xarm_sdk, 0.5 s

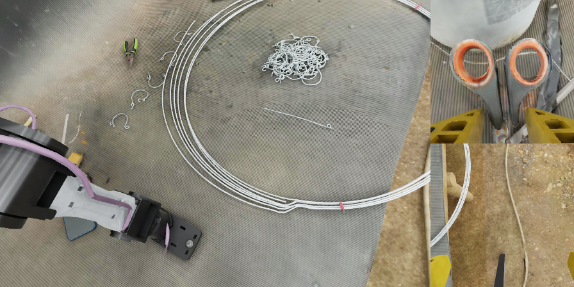R 276 -336 306, 46 0 -89, -1 -100 0, 94. L -38 654 67, 1 74 -67, 100 -2 0, 34. Camera 53 14 568, 29 40 -87, 47 -85 -24
right.set_servo_cartesian([275.7, -336.0, 306.2, -179.9, -27.2, -0.8])
right.set_gripper_position(850)
left.set_servo_cartesian([-38.3, 653.6, 67.2, -180.0, -47.7, 89.1])
left.set_gripper_position(303)

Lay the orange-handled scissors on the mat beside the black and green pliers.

right.set_servo_cartesian([275.7, -336.0, 306.2, -179.8, -27.2, -0.8])
left.set_servo_cartesian([-39.6, 671.0, 153.1, -180.5, -75.2, 89.1])
left.set_gripper_position(0)
